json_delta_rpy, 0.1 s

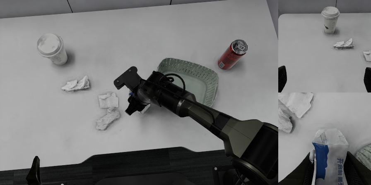R 288 -20 105, 16 16 -97, 69 -72 -1, 36. L 114 304 249, 86 -4 -50, -4 -100 0, 100. Camera 99 -2 859, 26 -2 -96, -9 -100 0

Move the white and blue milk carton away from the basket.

{"right": {"position": {"x": -12.5, "y": -8.6, "z": -1.3}, "rotation": {"roll": 0.0, "pitch": 0.0, "yaw": -1.9}, "grip": 0.00}}
